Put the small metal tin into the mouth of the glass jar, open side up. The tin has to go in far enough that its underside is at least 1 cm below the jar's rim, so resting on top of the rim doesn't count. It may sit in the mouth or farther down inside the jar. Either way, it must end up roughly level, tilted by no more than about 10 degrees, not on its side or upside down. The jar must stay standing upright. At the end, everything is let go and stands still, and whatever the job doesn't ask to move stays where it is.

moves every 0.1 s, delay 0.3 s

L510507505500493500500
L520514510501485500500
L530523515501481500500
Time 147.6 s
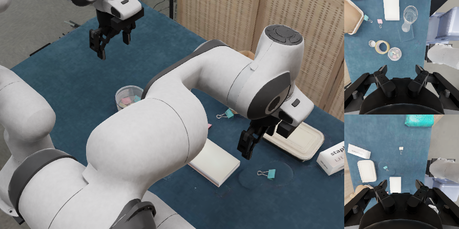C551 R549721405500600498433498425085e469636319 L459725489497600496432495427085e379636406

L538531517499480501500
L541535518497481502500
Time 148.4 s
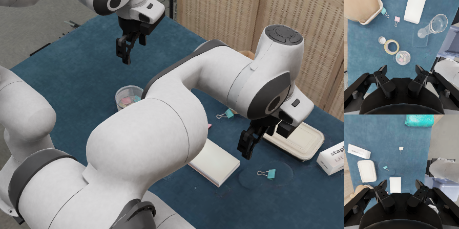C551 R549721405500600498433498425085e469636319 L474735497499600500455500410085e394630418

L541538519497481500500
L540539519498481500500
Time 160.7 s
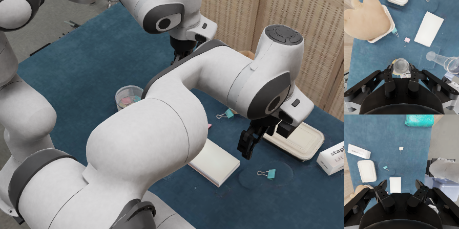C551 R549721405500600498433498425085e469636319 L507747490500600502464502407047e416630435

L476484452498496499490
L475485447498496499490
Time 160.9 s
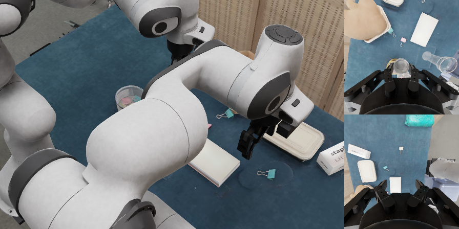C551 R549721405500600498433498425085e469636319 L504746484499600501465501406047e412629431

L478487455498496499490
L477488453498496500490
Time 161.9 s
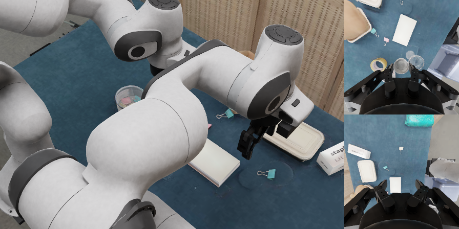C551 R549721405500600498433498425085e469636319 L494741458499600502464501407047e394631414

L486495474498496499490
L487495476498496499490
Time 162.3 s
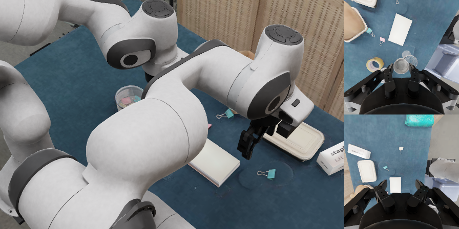C551 R549721405500600498433498425085e469636319 L491742452499600502465502406047e389632410

L489495481497496500490
L491495483497496499490
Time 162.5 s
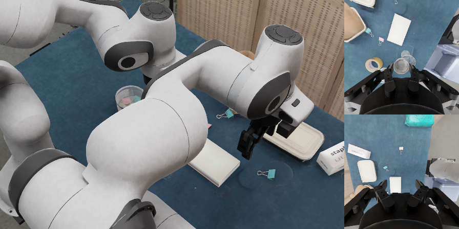C551 R549721405500600498433498425085e469636319 L490742451500600502465502406047e387633410

L491496485497496499490
L492497486497496499490
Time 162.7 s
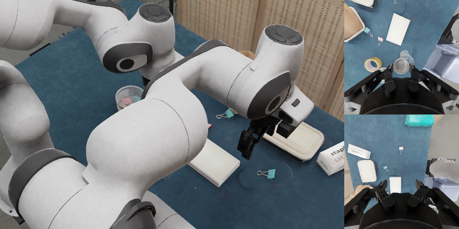C551 R549721405500600498433498425085e469636319 L490742450499600502465502406047e387633409

L492497487498496499490
L493497487498497499490
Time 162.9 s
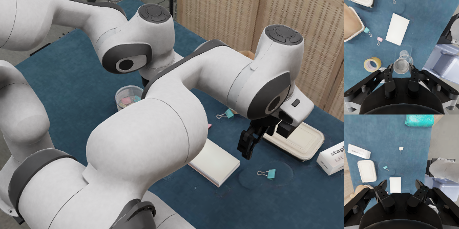C551 R549721405500600498433498425085e469636319 L490741449499600502465502406047e386633409

L494497487498497499490
L494497487498497499490
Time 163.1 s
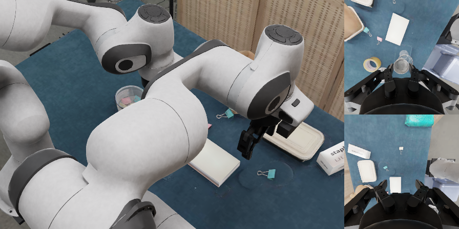C551 R549721405500600498433498425085e469636319 L489742449499600502465501406047e386634409

L494497488498496499490
L494497490498497499490
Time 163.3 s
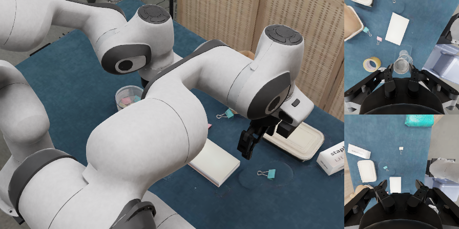C551 R549721405500600498433498425085e469636319 L489742449499600502465501406047e386634409

L494497493
L496498497
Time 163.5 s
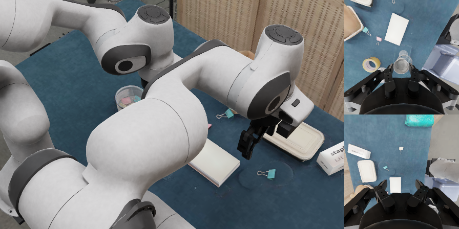C551 R549721405500600498433498425085e469636319 L489742448499600501466501406047e385634408

L498499499
hold
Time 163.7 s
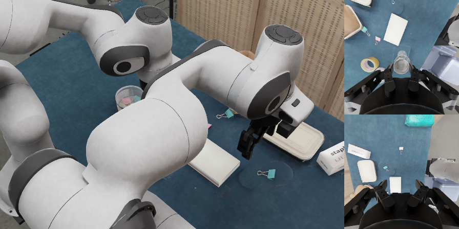C551 R549721405500600498433498425085e469636319 L488742446500600500467500406047e384634407

hold
L502501500
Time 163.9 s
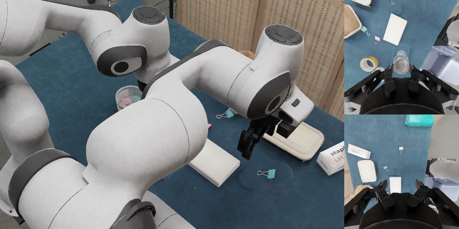C551 R549721405500600498433498425085e469636319 L487741446500600500468500405047e382635406

L502501500
L502501500
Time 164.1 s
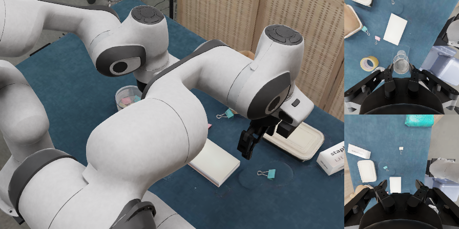C551 R549721405500600498433498425085e469636319 L487741446501600500468500405047e382635406

L502501500
L502501500
L502501500
L502501500
L502501500
L502501500
L502501500
L502501500
L503500500
L503499501
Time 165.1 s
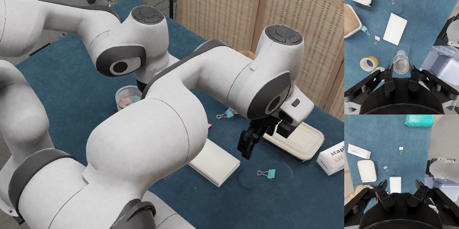C551 R549721405500600498433498425085e469636319 L487741446500600500468500405047e382635406

L503498501
L502498501
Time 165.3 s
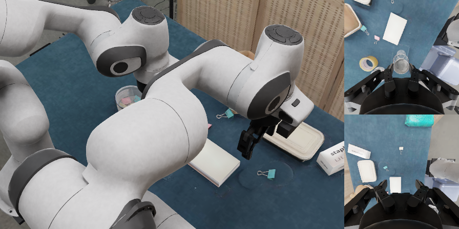C551 R549721405500600498433498425085e469636319 L487742445500600500468500405047e382635406

hold
hold
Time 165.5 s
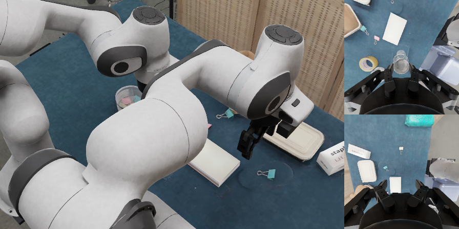C551 R549721405500600498433498425085e469636319 L487742445500600500468499405047e383635407

hold
hold
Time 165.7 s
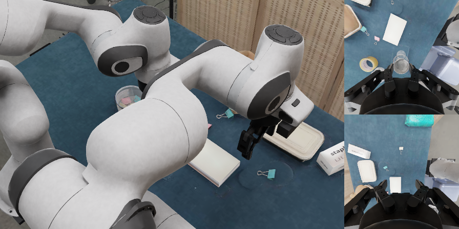C551 R549721405500600498433498425085e469636319 L488741445500600499468499405047e383635407

L498505502
L497509502
L497513502
L498516502
L498517502
L498517502
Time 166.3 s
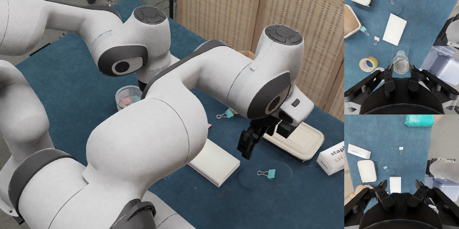C551 R549721405500600498433498425085e469636319 L488742445500600499468499405047e383635407

L498514501
L498510501
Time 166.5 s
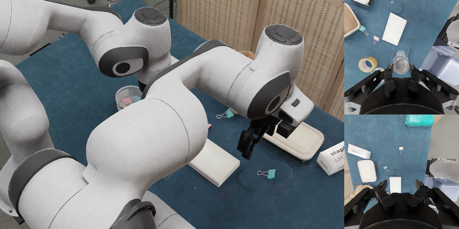C551 R549721405500600498433498425085e469636319 L488743445499600499468499405047e384634408

L498507500
L498505500
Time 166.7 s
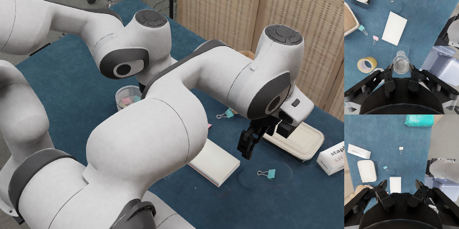C551 R549721405500600498433498425085e469636319 L488745446499600499468498405047e385634409

L498505500
L497505500
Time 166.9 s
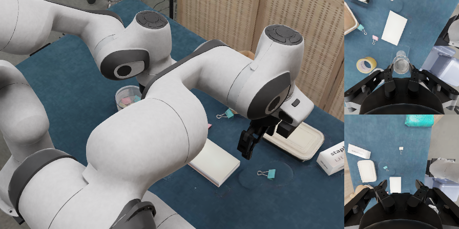C551 R549721405500600498433498425085e469636319 L488746446499600498468498405047e386633409

L497503500
L498501500
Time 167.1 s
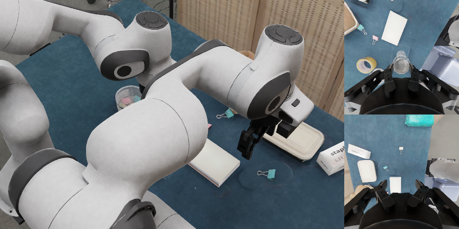C551 R549721405500600498433498425085e469636319 L488746446499600498468498405047e386633409

L499501501
L499502501
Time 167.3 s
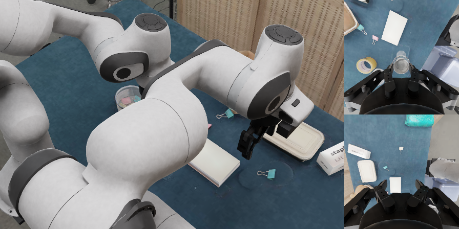C551 R549721405500600498433498425085e469636319 L488747446500600499468499405047e386633409

L499505501
L499507501
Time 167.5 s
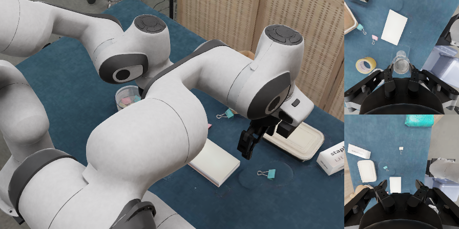C551 R549721405500600498433498425085e469636319 L487748446500600499468499405047e386633409

L499508500
L500508500
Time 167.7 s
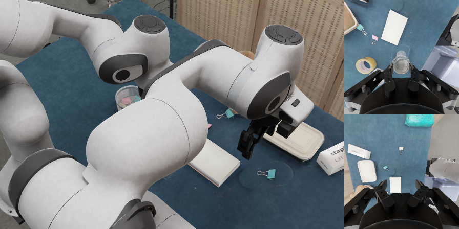C551 R549721405500600498433498425085e469636319 L487748446500600499468499405047e386633409

L501507500
L502506500
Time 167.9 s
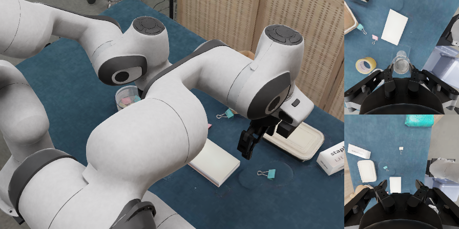C551 R549721405500600498433498425085e469636319 L487749446500600500468500405047e386633409

L502505500
L502504500
